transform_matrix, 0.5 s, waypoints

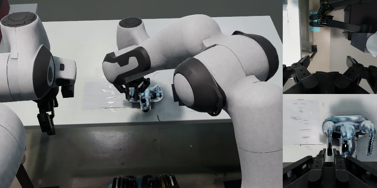R 587 29 74, -1 1 -100, -5 -100 -1, 18. L 327 248 301, 0 -2 -100, -100 -2 0, 85. Camera -266 55 1066, 65 -5 -76, -7 -100 0
right matrix: 0.999 -0.054 -0.011 0.587 -0.054 -0.999 0.008 0.029 -0.011 -0.007 -1.000 0.074; gripper: 0.018
left matrix: 0.018 -1.000 0.002 0.327 -1.000 -0.018 -0.017 0.248 0.017 -0.001 -1.000 0.301; gripper: 0.085

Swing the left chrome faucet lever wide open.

right matrix: 0.899 -0.438 -0.002 0.609 -0.438 -0.899 0.003 0.055 -0.003 -0.002 -1.000 0.064; gripper: 0.017
